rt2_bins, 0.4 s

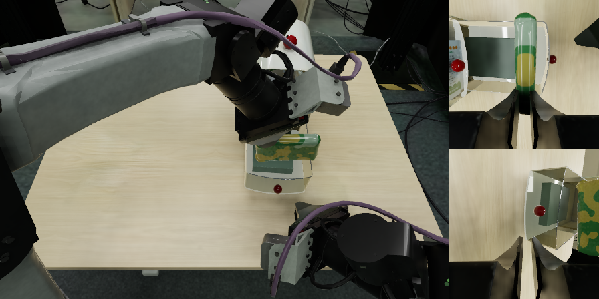R 197 -43 71, 67 56 -49, 59 1 81, 11. L 285 11 155, 8 -57 -82, -99 4 -13, 12. Camera -39 93 563, 60 -1 -80, 0 -100 1

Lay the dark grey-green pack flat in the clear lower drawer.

0 128 128 128 128 128 127 226 127 127 128 128 128 128 255
